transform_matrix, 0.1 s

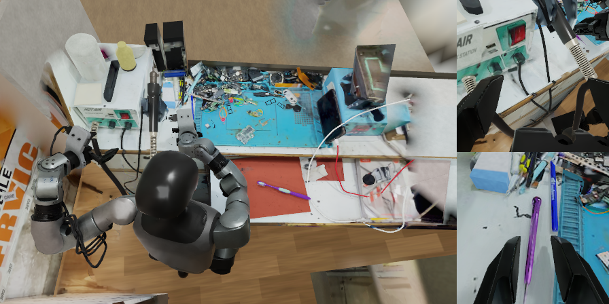R 333 109 67, 70 33 -63, 38 -92 -7, 27. L 156 287 206, 76 -28 -59, -33 -94 1, 82. Camera -58 -142 1021, 32 8 -94, 26 -97 0
right matrix: 0.606 0.376 0.701 0.333 0.191 -0.924 0.330 0.109 0.772 -0.066 -0.632 0.067; gripper: 0.027
left matrix: 0.559 -0.333 0.759 0.156 -0.185 -0.943 -0.277 0.287 0.808 0.014 -0.589 0.206; gripper: 0.082

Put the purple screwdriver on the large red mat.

right matrix: 0.618 0.339 0.709 0.333 0.173 -0.939 0.298 0.111 0.767 -0.062 -0.639 0.055
left matrix: 0.559 -0.334 0.759 0.156 -0.186 -0.943 -0.277 0.287 0.808 0.014 -0.589 0.206
